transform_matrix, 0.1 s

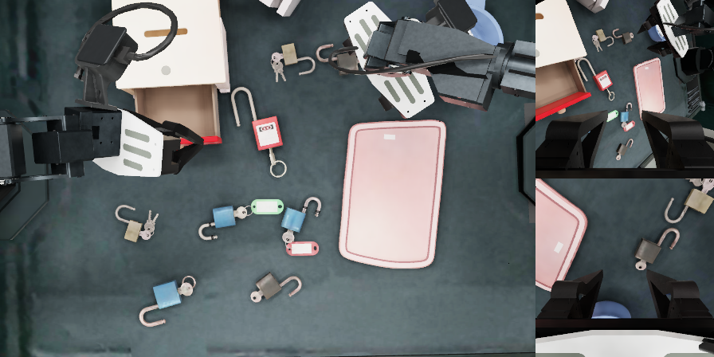R 131 -136 57, 4 -3 -100, 84 54 2, 55. L 31 114 221, 9 -64 -76, -24 -76 61, 39. Camera -2 16 869, -2 0 -100, -1 -100 0
right matrix: -0.534 0.844 0.041 0.131 0.844 0.536 -0.031 -0.136 -0.049 0.018 -0.999 0.057; gripper: 0.055
left matrix: 0.968 -0.238 0.085 0.031 -0.129 -0.756 -0.642 0.114 0.217 0.610 -0.762 0.221; gripper: 0.039

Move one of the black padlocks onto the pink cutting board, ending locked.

right matrix: -0.201 0.977 -0.066 0.161 0.978 0.204 0.042 -0.133 0.055 -0.056 -0.997 0.063
left matrix: 0.995 -0.103 0.009 0.003 -0.079 -0.814 -0.576 0.117 0.066 0.572 -0.818 0.254; gripper: 0.038
